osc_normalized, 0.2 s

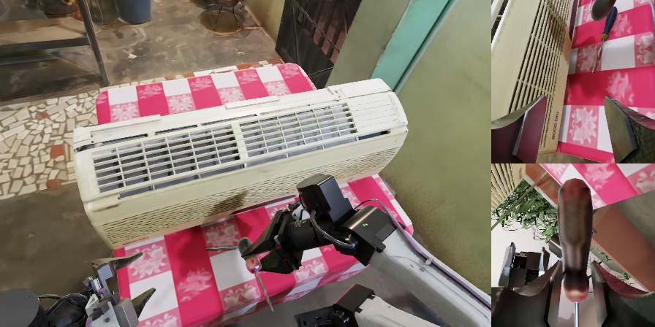R 145 -108 180, 17 70 -70, -66 -44 -60, 32. L 146 103 212, 38 -89 -24, -84 -22 -50, 65. Camera -20 15 777, 54 -22 -81, -23 -97 11

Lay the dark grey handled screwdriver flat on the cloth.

[-0.068, 0.150, 0.034, 0.106, 0.004, 0.091, 1.00, 0.001, -0.083, -0.080, -0.002, -0.090, -0.125, -0.49]
